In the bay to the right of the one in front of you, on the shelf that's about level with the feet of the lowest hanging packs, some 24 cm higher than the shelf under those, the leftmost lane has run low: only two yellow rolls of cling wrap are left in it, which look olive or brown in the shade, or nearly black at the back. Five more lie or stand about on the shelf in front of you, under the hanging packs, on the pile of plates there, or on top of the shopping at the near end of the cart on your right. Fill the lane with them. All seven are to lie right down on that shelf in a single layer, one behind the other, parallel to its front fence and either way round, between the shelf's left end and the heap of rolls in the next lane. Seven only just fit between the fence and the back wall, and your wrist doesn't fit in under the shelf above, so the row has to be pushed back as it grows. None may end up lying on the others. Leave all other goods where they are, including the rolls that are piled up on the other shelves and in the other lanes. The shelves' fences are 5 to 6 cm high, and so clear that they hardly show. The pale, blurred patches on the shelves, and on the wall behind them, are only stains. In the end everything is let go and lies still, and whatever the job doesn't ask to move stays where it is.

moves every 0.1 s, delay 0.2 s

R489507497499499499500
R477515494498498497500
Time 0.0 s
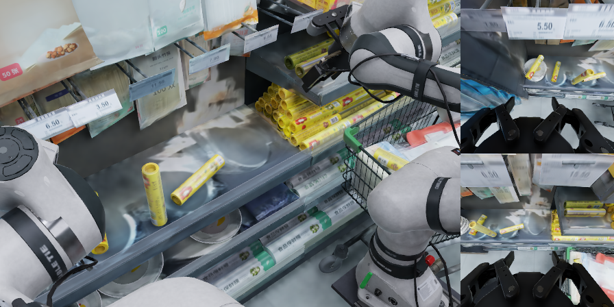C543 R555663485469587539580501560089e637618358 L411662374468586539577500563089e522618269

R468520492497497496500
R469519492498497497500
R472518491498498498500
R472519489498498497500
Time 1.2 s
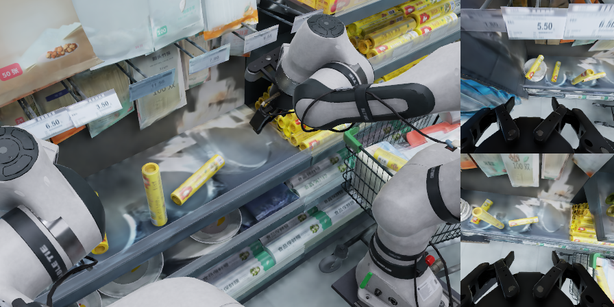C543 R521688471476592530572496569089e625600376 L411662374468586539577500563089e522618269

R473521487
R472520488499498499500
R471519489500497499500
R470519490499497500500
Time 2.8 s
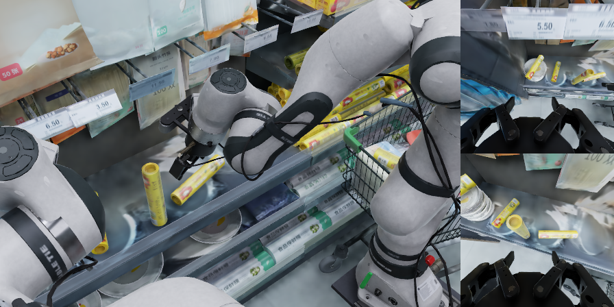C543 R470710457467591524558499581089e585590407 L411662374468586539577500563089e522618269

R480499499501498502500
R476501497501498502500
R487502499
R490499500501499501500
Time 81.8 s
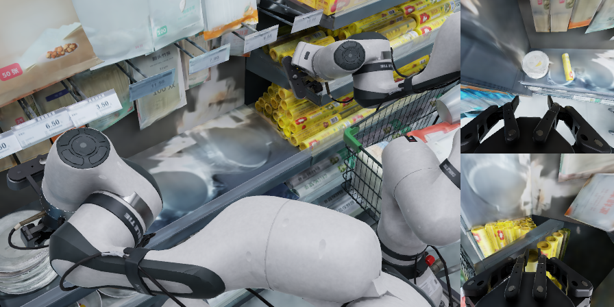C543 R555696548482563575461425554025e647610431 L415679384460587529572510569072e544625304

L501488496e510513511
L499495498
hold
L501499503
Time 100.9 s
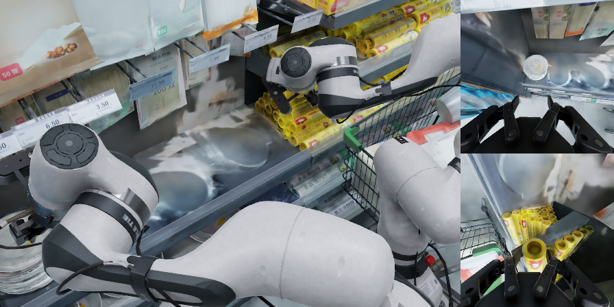C543 R556699532520569570450446568064e651622445 L416674382460586531573509568071e547628304

R480501484500500502500
R481500484
R489499490500500501461
R495499496500500500461
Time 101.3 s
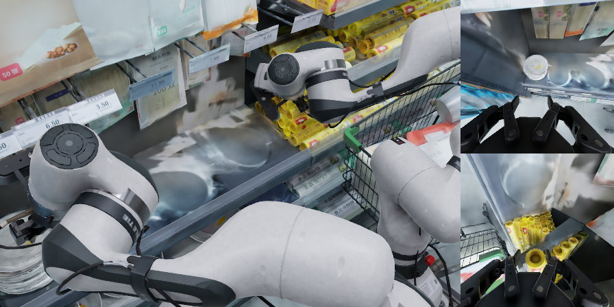C543 R547699525519569570451445567064e647620448 L416674382460586531573509568071e547628304

R500500501500500500463e499497497
R501500501499500500474e500497496
R509498506500501499484
R517495511501502498494
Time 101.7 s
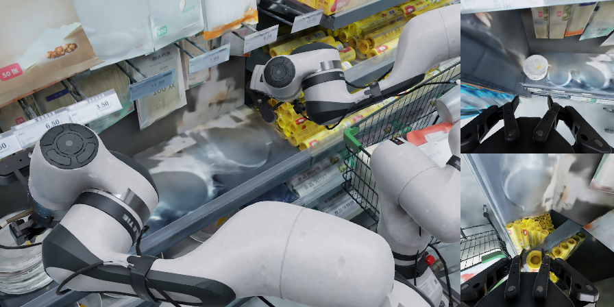C543 R547699524519568571451445567031e646619448 L416674382460586531573509568071e547628304

R523495515502502497500
R523496515502502497500
R522499515502502497500
R522501516502502497500
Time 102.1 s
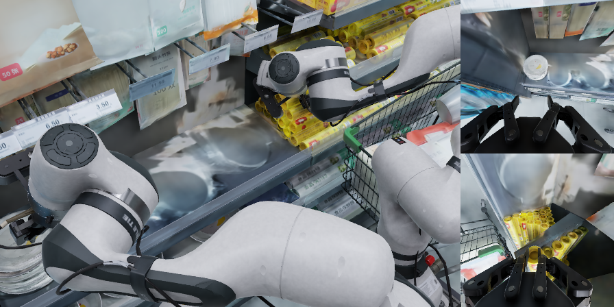C543 R556696530525565572451445567025e648618444 L416674382460586531573509568071e547628304

R520502516501502498500
R518501514501502498500
R500500500e494492497
R483499486e487489502
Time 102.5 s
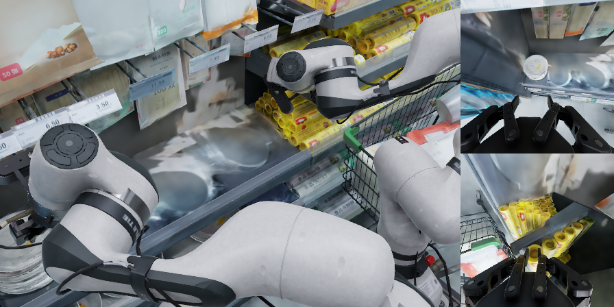C543 R563696536529563572451445568025e648618443 L416674382460586531573509568071e547628304

R474498475500499501540
R479498475500500500540
R491500484499500500540
R493499487499500500540
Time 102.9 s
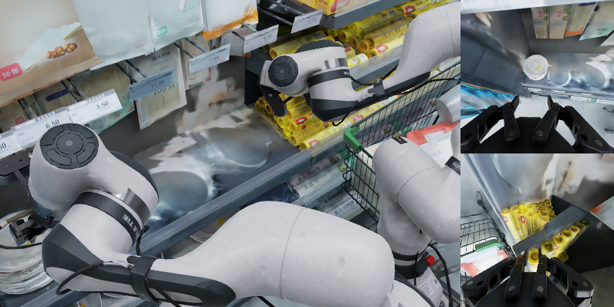C543 R556695528528562573451444567037e645615443 L416674382460586531573509568071e547628304

R492499486499500501540
R491500484500500501533
R493500487500500500524e494494499
R496500494499500500514e495495498
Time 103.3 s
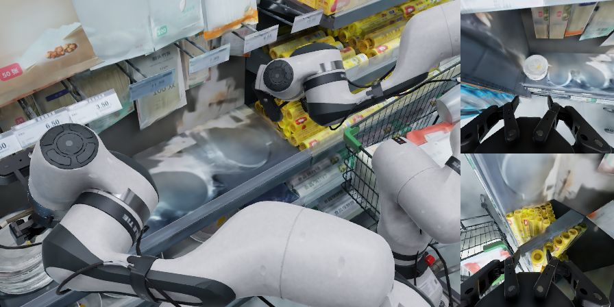C543 R553695522528563573451444567075e643614443 L416674382460586531573509568071e547628304

R497500495
R497500494
R496500493
R496500492
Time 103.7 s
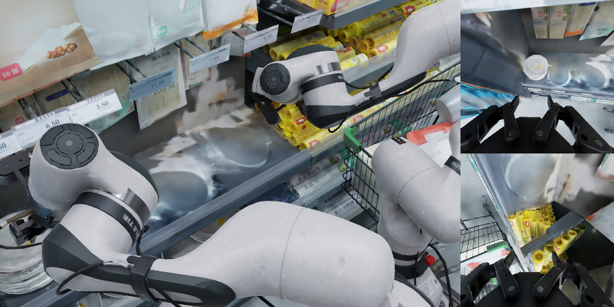C543 R551694520528563573450445567089e642613443 L416674382460586531573509568071e547628304

R496500493
R496500493
R498500496
hold
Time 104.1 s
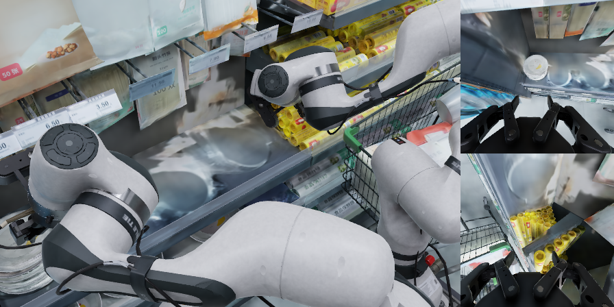C543 R550694517528563573450445567089e642612443 L416674382460586531573509568071e547628304

hold
hold
hold
hold
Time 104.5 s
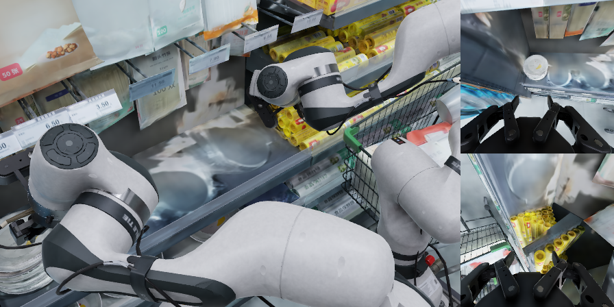C543 R550694517528563573450445567089e641612443 L416674382460586531573509568071e547628304

hold
hold
hold
hold
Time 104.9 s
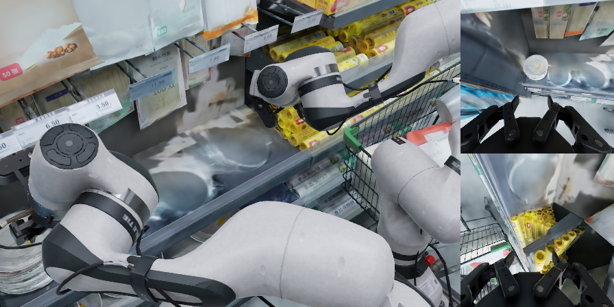C543 R550694517528563572451445567089e641612443 L416674382460586531573509568071e547628304

hold
hold
hold
hold
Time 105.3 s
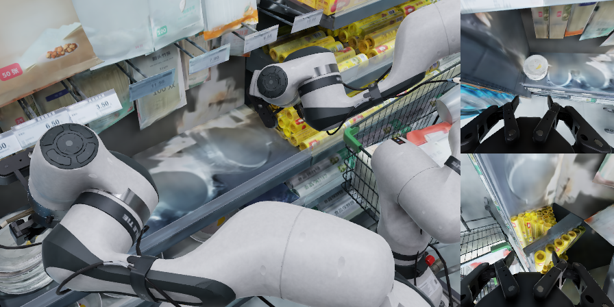C543 R550694517528563572451445567089e641612443 L416674382460586531573509568071e547628304

done
